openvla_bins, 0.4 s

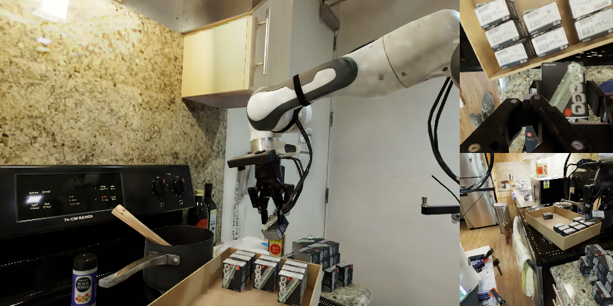R 115 180 743, 7 99 -15, -71 15 69, 48. Camera 325, 5 -100 0

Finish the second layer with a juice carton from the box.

144 143 161 80 144 160 106
